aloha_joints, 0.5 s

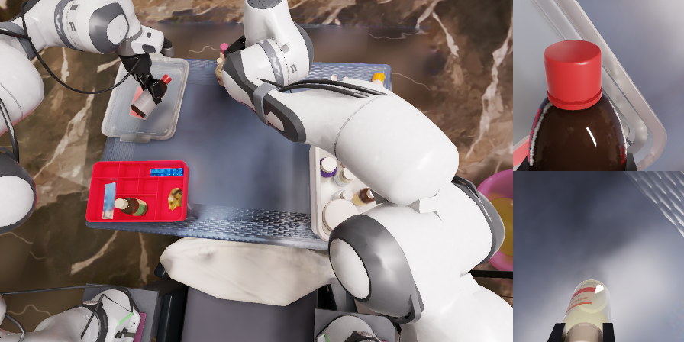R joints 9 47 22 -74 -17 118 -18, 686 -50 129, 1 2 -100, 76 -66 0, 26. L joints 5 47 -12 -71 9 101 30, 670 306 114, -28 2 -96, -60 -78 16, 54. Camera 264 -94 862, 24 6 -97, 9 -100 -4
[0.081, 0.821, -0.212, -1.247, 0.155, 1.766, 0.522, 0.62, 0.151, 0.817, 0.377, -1.286, -0.293, 2.062, -0.323, 0.30]

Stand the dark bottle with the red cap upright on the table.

[0.496, 0.790, -0.564, -1.490, -0.281, 1.872, 1.468, 0.17, 0.079, 0.802, 0.535, -1.354, -0.428, 2.035, -1.230, 0.00]
